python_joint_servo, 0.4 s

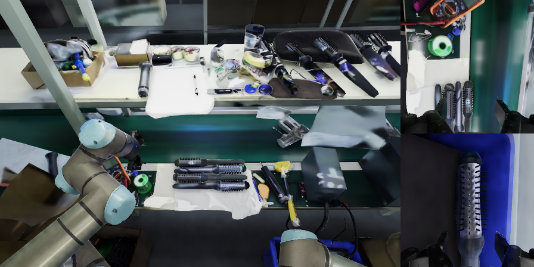R joints -18 9 121 -206 -48 -22, 237 -595 -400, 71 -1 -71, 71 -1 71, 65. L joints 55 -119 121 -117 -80 56, 421 229 347, 46 -9 -88, 89 4 46, 68. Camera -48 -27 997, 67 4 -74, 4 -100 -2
right.servo_j([-0.312, 0.160, 2.119, -3.589, -0.834, -0.390])
right.gripper.move(0.065)
left.servo_j([0.956, -2.083, 2.107, -2.046, -1.388, 0.984])
left.gripper.move(0.068)

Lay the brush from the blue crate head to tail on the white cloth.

right.servo_j([-0.233, 0.195, 2.051, -3.626, -0.816, -0.285])
